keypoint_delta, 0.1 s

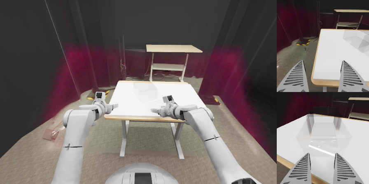R 140 563 630, -31 58 75, 93 1 37, 80. L -209 514 613, 0 55 84, 100 0 0, 119. Base. Camera 597, 0 55 84, 100 0 0

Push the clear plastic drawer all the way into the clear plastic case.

R490501525505500502496500498 L500500500500500500500500500 B500500500
